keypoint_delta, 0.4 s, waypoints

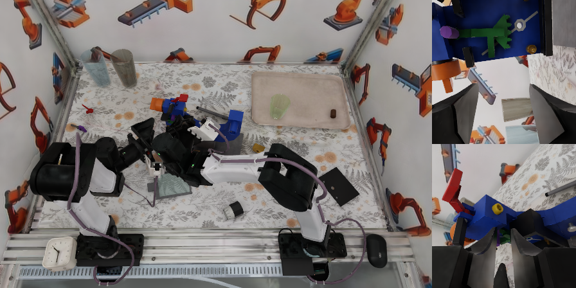R -88 765 516, 15 10 98, 67 72 -18, 17. L -194 832 526, 71 11 69, -12 99 -4, 63. Camera 954, 2 87 49, 100 -2 0

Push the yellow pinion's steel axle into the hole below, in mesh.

R551464445497532499501512497 L463512492494544490479485532
